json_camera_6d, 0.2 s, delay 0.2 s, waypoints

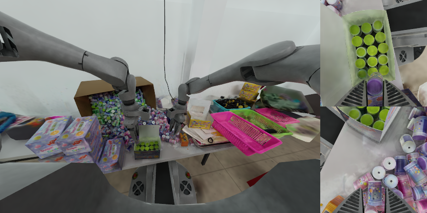R 98 195 688, -19 90 39, -55 -42 72, 38. L -145 187 549, 1 86 51, -7 51 -86, 27. Base. Camera 603, 0 -86 -50
{"right": {"position": [0.098, 0.195, 0.688], "rotation": [-0.811, 0.080, -0.579, -0.554, -0.423, 0.717], "gripper": 0.038}, "left": {"position": [-0.145, 0.187, 0.549], "rotation": [0.998, 0.029, -0.059, -0.065, 0.509, -0.858], "gripper": 0.027}, "base": [0.000, 0.000, 0.000]}

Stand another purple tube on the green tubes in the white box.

{"right": {"position": [0.098, 0.198, 0.689], "rotation": [-0.810, 0.080, -0.581, -0.555, -0.423, 0.716], "gripper": 0.038}, "left": {"position": [-0.146, 0.201, 0.555], "rotation": [0.998, 0.036, -0.055, -0.066, 0.505, -0.861], "gripper": 0.024}, "base": [0.000, 0.000, 0.000]}
